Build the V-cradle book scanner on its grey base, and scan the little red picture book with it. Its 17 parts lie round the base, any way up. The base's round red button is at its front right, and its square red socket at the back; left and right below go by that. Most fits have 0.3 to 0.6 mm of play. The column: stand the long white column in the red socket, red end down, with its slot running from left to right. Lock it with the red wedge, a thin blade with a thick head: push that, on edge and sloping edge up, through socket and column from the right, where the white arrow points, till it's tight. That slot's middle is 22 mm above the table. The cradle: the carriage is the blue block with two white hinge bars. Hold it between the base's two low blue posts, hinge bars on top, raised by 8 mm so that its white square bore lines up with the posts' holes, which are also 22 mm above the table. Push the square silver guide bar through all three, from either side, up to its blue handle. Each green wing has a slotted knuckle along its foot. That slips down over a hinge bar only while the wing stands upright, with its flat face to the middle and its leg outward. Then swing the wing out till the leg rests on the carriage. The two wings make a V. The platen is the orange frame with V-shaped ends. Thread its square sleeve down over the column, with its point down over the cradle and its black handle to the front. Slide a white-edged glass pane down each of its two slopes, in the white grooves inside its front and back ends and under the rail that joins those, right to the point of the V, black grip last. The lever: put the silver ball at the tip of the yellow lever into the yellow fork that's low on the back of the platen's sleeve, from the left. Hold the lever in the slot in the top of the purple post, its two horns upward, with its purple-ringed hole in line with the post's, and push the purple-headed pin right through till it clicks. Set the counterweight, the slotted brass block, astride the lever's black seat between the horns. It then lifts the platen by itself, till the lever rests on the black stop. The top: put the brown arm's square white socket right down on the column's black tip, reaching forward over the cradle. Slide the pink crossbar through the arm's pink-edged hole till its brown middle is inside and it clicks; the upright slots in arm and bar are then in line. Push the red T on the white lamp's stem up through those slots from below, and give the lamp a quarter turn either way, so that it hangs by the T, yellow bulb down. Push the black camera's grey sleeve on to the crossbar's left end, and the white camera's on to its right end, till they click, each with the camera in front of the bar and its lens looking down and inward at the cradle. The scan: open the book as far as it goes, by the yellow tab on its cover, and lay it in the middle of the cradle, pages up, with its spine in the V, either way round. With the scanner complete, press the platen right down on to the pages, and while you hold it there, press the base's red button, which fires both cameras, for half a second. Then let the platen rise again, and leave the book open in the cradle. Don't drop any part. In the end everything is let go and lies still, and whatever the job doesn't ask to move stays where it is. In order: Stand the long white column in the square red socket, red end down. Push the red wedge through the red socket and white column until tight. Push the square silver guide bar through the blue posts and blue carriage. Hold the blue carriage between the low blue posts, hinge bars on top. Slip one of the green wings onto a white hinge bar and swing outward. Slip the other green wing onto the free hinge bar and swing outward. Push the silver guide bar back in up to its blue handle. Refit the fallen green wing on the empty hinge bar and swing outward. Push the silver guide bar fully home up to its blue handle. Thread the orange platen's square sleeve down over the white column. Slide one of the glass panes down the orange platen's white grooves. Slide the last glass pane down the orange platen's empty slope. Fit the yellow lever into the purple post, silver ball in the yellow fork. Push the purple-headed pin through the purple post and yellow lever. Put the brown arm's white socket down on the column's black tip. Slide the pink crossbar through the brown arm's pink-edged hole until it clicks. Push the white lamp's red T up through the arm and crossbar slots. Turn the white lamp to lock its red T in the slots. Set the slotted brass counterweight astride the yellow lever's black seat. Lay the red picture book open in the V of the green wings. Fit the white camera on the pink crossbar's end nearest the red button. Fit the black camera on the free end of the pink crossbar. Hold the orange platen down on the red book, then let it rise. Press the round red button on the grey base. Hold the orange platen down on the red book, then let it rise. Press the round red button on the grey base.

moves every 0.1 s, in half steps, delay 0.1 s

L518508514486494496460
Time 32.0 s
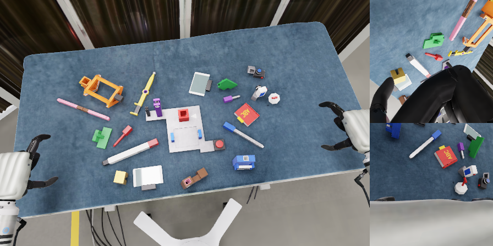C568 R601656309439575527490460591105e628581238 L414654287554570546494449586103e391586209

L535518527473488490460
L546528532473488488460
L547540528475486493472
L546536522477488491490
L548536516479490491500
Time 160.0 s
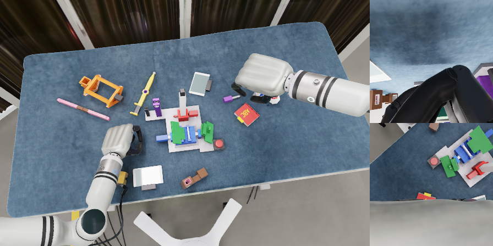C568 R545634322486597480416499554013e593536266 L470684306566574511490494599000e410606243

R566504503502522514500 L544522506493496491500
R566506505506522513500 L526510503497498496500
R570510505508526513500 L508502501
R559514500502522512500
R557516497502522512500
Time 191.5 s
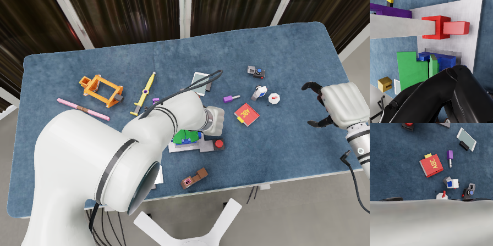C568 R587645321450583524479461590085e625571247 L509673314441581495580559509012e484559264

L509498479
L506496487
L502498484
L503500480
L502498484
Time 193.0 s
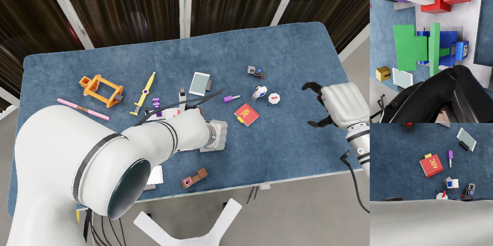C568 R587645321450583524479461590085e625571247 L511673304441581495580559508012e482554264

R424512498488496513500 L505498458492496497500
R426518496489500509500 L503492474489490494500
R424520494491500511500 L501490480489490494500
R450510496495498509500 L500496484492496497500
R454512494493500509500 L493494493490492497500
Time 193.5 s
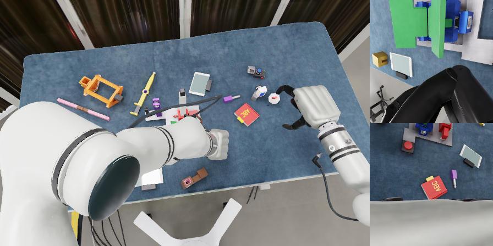C568 R570650320443581516482469593085e623576253 L512672295444582486582557508000e480551264

R442518493491502509500 L489486494485486494500
R423520490490498513500 L486482500485486492500
R448512495493498509500 L492488499491492495500
R452512494493500509500 L484490500491490495500
R441518492491502509500 L478486499487486492500
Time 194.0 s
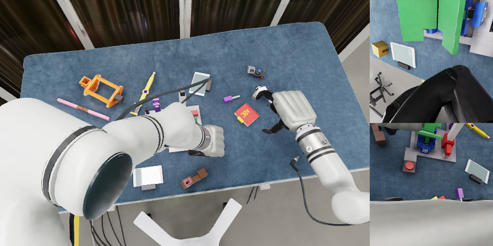C568 R557654318438577510484475595085e619584258 L509669293451582472584554510000e478549264

R427522488488500513500 L471484504487482490500
R448512493493500509500 L481490504491488493500
R452514494493500507500 L480492501493488493500
R440518494489500509500 L474490501491484491500
R427520490487498510500 L467490504491480489500
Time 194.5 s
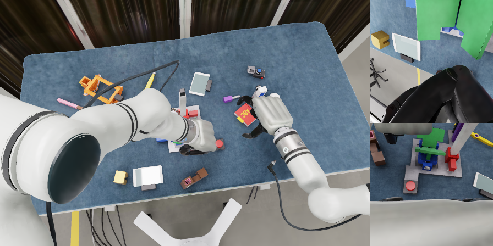C568 R543660316432573504487483598085e613593264 L504666293461582459586548515000e470548266

R452510496493500507500 L477494503493486491500
R452512498493500507500 L478496501495486491500
R442520498489502507500 L473494503496484487500
R426520494487500508500 L465496506496478485500
R450510498491500505500 L477498503497486490500
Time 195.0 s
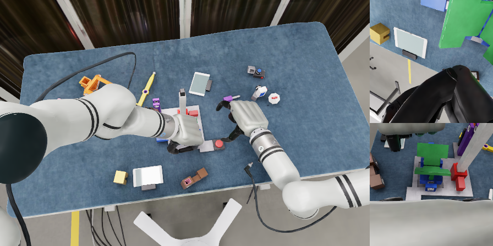C568 R528664314427569496488492599085e604600270 L496664294476583450588541526000e457547268

R454514500491500505500 L473498503498482488500
R443522501487500506500 L467498506498476482500
R452516498489498505500 L467502508498478488500e442512496
R478504501 L467504506498476486500e439518492
R498500504 L465504504499472480500
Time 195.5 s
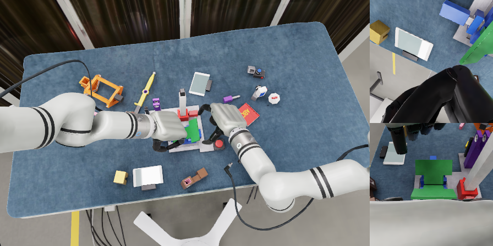C568 R516668314425565490487501599085e596603274 L489664296494585447587530540000e439551268

L453512508497464479500
L459512509499464480500
L462516509499464480500
L464518509499464480500
L469520508499464480500
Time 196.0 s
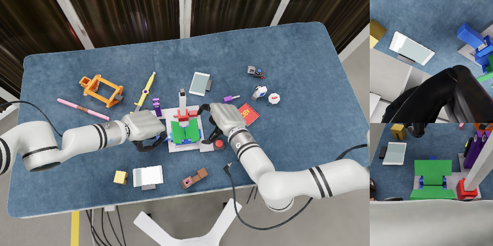C568 R516669314425565490487501599085e595603274 L478668298524584450576516563000e418560262

L473522509498462482500
L477524509498462484500
L481526510498462484500e464556467
L485528510500462486500e475556473
L489528511498460486500
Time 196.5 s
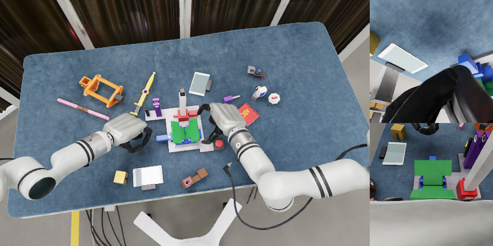C568 R516668314425565490487501599085e595603274 L471674301549579463554506584000e407574254

L494530511498460486500
L494532511499460490500
L501534508499462492500
L507532511501462492500
L511530509501464492500
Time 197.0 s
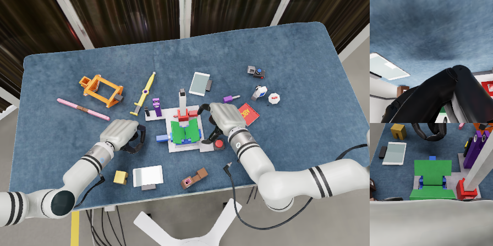C568 R516668314425565490487501599085e595603274 L469681305565575484522501598000e407587251

L515524506501468492500
L515516506501476496500
L513510506501482496500
L513506506502484496500
L514506504502484498500
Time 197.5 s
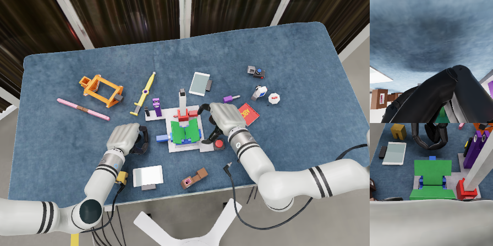C568 R516668314425565490487501599085e595603274 L473686307570572501499500600000e413599251

L514506502500486498500
L516506504500486498500
L510504503502490498500
L506502501
hold
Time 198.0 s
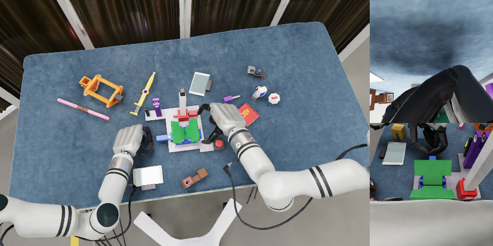C568 R516668314425565490487501599085e595603274 L476687307570571509489499599000e417605251

hold
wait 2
R492510497
R486516496
R485514494
R486510496
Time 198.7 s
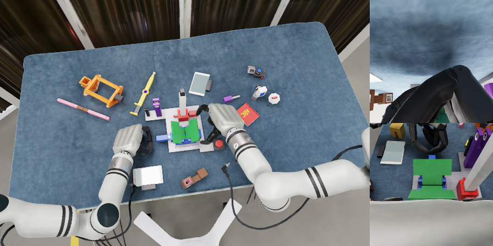C568 R515670314425565490488501599085e594605274 L475687307570571509488498599000e417606251

R486510496
R486512496
R488508496
R488506496
R486506496
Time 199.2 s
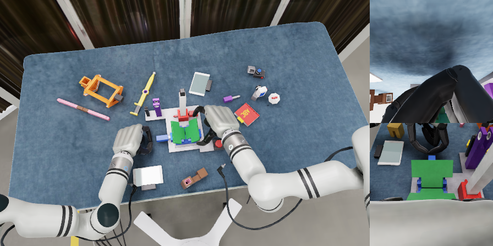C568 R512672314425565490488501599085e591607274 L475687307570571510488498599000e417606251

R490504497
R494502497
hold
hold
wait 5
R500500498500502500460
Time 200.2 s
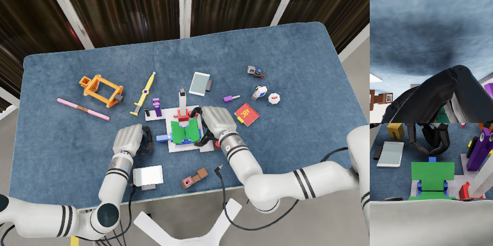C568 R511673313425565490487501599085e590608274 L475688307570571509488498599000e417606251

R500500500500502500460
R500500500500500502460
R500500498500500502460
R502500500500500500460
hold
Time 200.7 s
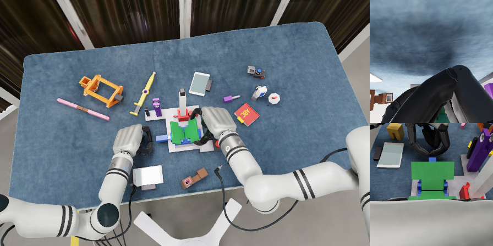C568 R511673313424564490488501599071e590608274 L475688307570571509488498599000e418606251

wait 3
L506498501
L512498502
L514498502
L514498502
L512498504
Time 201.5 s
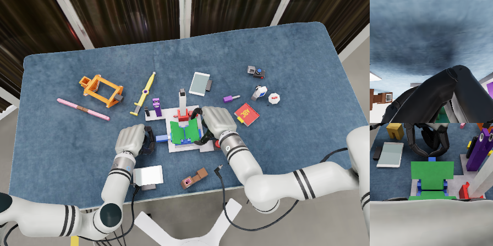C568 R511673313424565490488501599071e590608274 L477687307570571509488498599000e419606251

L512498504
L512500504
L512500502
L512498502
L512500502
